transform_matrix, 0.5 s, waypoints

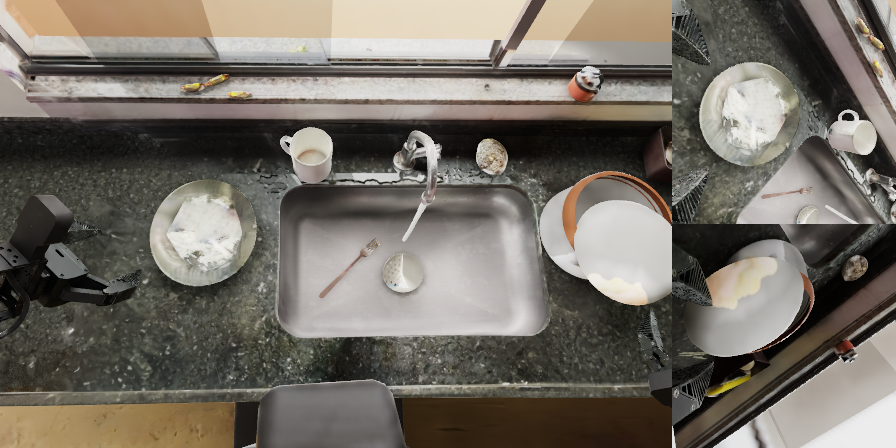R 256 -612 288, 90 -20 -40, 21 -60 77, 57. L 353 315 343, 42 -38 -82, -67 -74 -1, 95. Camera 151 4 1118, 30 -4 -95, -2 -100 3
right matrix: 0.390 0.213 0.896 0.256 0.777 -0.598 -0.196 -0.612 0.494 0.773 -0.398 0.288; gripper: 0.057
left matrix: 0.606 -0.673 0.424 0.353 -0.556 -0.739 -0.380 0.315 0.569 -0.006 -0.822 0.343; gripper: 0.095

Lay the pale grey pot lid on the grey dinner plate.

right matrix: 0.082 0.073 0.994 0.236 0.987 -0.144 -0.071 -0.613 0.138 0.987 -0.084 0.240; gripper: 0.056
left matrix: 0.605 -0.674 0.424 0.353 -0.557 -0.739 -0.379 0.315 0.569 -0.006 -0.822 0.343; gripper: 0.094
